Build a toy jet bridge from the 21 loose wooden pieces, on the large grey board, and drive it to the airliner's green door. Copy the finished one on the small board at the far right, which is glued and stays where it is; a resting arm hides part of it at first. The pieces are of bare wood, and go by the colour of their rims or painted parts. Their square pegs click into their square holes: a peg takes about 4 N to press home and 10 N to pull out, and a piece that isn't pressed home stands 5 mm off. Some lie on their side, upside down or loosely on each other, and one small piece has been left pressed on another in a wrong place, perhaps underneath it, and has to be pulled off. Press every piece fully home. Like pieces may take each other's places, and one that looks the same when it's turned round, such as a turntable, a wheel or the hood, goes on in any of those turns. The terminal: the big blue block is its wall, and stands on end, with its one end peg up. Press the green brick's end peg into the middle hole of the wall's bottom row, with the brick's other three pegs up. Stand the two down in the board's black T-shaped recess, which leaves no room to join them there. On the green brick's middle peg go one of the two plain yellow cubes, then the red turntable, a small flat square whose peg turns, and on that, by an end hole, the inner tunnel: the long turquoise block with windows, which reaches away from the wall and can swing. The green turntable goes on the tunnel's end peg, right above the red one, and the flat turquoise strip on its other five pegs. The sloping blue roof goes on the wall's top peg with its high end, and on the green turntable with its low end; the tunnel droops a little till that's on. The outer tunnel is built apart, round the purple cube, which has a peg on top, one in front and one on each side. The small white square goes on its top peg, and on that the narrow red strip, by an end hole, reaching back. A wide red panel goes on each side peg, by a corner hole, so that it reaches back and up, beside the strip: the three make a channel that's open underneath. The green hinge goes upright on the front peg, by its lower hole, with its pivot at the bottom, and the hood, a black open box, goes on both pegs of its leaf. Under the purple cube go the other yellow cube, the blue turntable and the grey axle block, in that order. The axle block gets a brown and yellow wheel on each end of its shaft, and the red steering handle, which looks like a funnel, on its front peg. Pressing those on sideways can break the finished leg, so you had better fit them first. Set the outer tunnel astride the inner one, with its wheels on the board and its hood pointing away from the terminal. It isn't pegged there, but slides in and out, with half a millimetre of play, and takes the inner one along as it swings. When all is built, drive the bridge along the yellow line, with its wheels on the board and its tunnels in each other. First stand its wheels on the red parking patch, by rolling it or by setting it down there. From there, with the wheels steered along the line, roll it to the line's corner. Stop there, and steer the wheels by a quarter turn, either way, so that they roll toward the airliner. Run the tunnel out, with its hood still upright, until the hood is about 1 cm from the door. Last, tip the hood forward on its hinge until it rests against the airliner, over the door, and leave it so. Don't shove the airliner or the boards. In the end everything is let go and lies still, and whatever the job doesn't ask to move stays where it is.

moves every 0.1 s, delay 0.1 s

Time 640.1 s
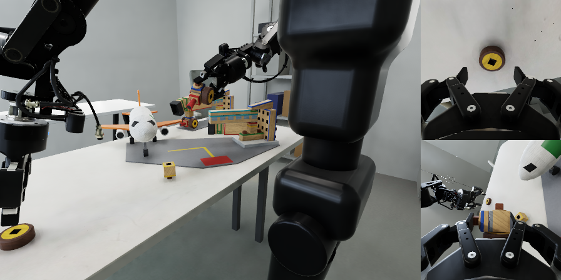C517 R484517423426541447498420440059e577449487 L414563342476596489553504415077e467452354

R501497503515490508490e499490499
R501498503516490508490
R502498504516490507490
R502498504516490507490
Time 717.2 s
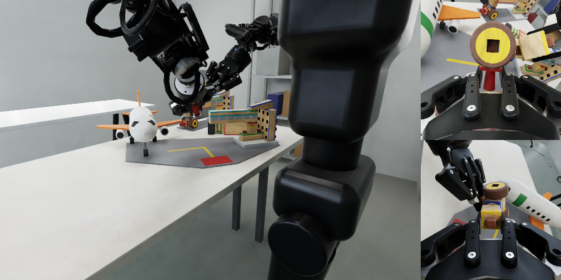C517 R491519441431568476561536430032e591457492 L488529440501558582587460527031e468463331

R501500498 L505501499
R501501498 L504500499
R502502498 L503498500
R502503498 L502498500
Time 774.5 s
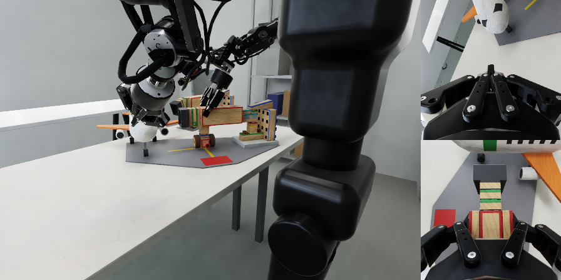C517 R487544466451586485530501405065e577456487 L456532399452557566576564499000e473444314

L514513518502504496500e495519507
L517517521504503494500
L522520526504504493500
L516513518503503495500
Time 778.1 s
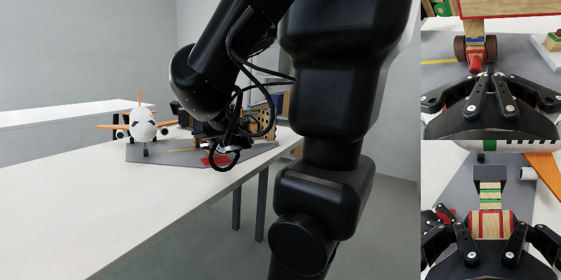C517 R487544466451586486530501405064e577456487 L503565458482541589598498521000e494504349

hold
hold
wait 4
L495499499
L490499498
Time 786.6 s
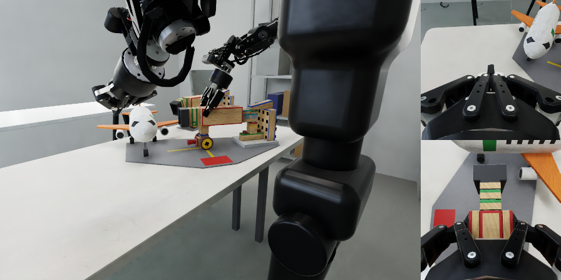C517 R487544466451586486530501405064e576456487 L444520386441558556568498574000e485443298

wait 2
R496500499
R491501498
R484501495
R480501494
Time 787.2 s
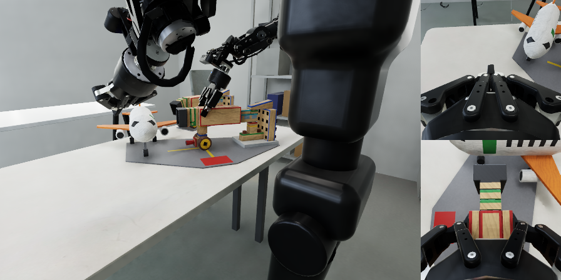C517 R482544464451586485530500405064e573457484 L444520386441558556568498574000e485443298

R479501493
R481501494
R487501496
R490501497
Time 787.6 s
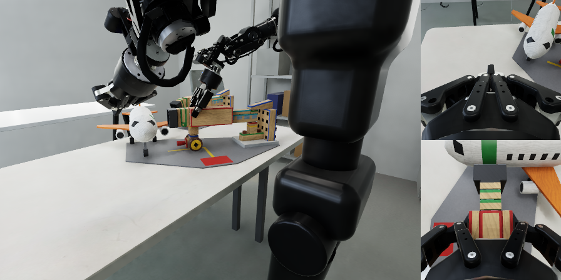C517 R476544462451586485530501405064e568458481 L444520386441558556568498574000e485443298

R490501497
R490501497
R492501498
R495501498500500501490
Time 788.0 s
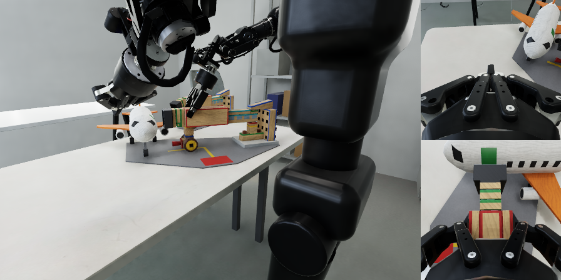C517 R472544461451586485530500404064e564459478 L444520386441558556568498574000e485443298

R495501498
R493501498
R493501498
R496501499
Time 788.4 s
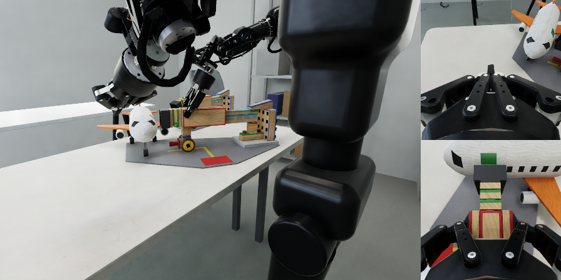C517 R469544461450585485529500404064e563459477 L444520386441558556568498574000e485443298

hold
hold
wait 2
L501505508501496493500
L501511516502493486500
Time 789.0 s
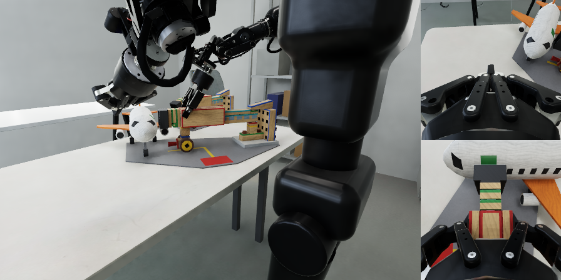C517 R469544460450585485530501404064e562459476 L444522386442561554565496576000e484445299

L503510527504493484500
L504509528504493484500
L507508532503494483500
L507508533502495483500
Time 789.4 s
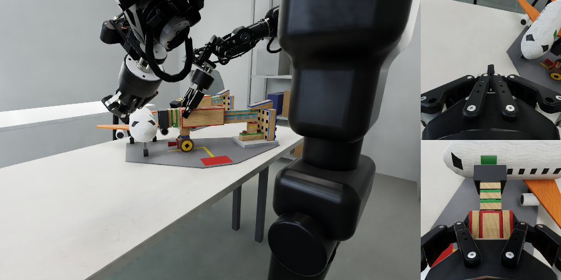C517 R469544460450585485530501404064e562459476 L446528395452573549553479582000e480453303

L508507538502496483500
L510507539502496483500
L506502527502499490500e487504522
L506500526500500491500
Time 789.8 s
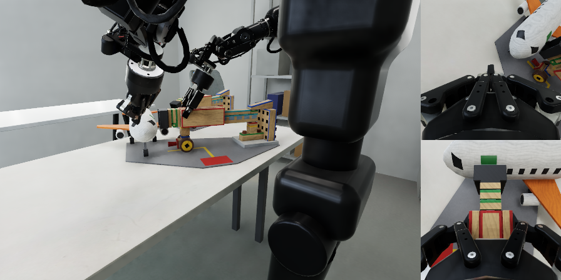C517 R469544460450585485530501404064e562459476 L449531407467581548542467584000e474459313

L508502532499498488500
L507499534500499490500
L506496534499499492500
L507496536498498491500
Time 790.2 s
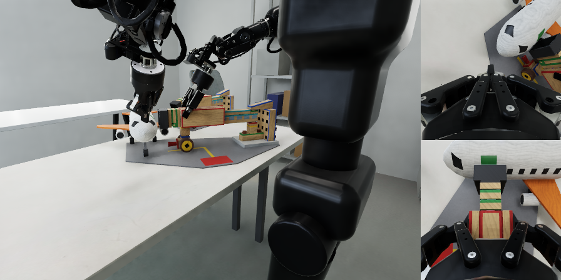C517 R469544460450585485530501404064e562459476 L453534418480588544532464588000e468456327

L507493542499499491500
L504495528500500495500
L504494527500500497500
L505493531499498496500e499484538
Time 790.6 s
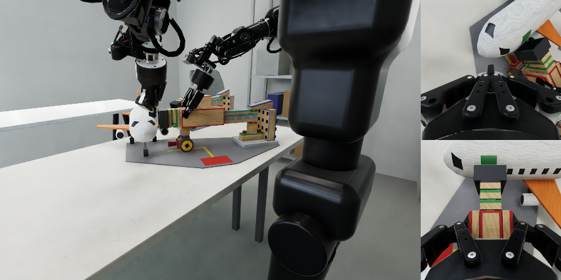C517 R469544460450585485530501404064e562459476 L454533428487590542527463589000e466452339

L506489540499498496500e501481546
L502491528
L502490528501499501500
L502489530501497501500
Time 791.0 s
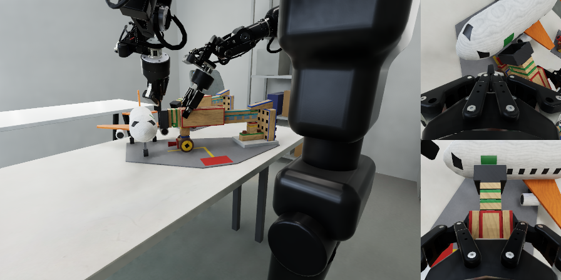C517 R469544460450585485530501404064e562459476 L455530439488591540522463590000e467447352

L505485537502497500500e508487534
L503489525e507486525
L500494523502499502500
L499497522502498502500
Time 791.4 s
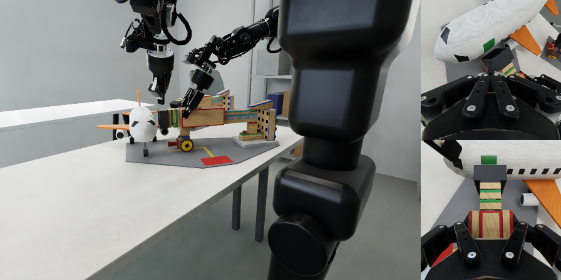C517 R469544460450585485530501404064e562459476 L455526450486590542519461590000e469444361

L502498522502498501500
L502498518502499501500e508491519
L502498514e509487516
L499500510
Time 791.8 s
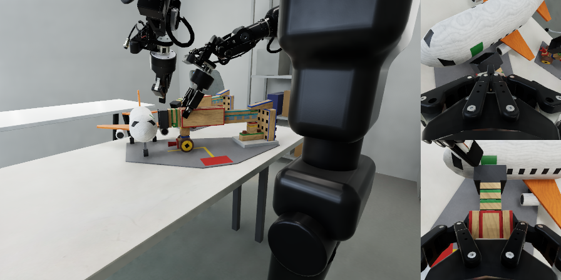C517 R469544460450585485530501404064e562459476 L456526456484589543517460590000e471443367

L500503508
L500507505
L500507504e506494510
L500507504e507492512
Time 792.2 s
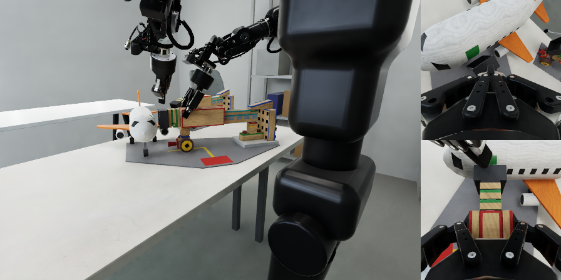C517 R469544460450585485530501404064e562459476 L455529458484589543516459590000e473442370

L500503505
L501501505
L502500503
L501500502
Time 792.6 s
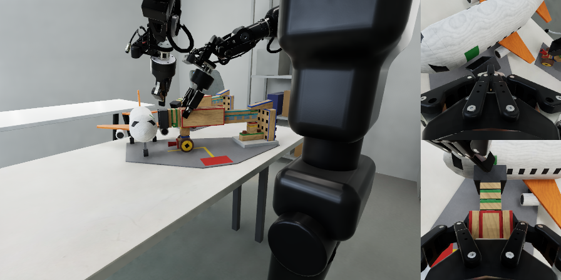C517 R469544460450585485530501405064e562459476 L455530459483589543518459590000e475441373

L502500501
L502500501
L502500501
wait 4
L500505501
L500509501501500500500
L497509499
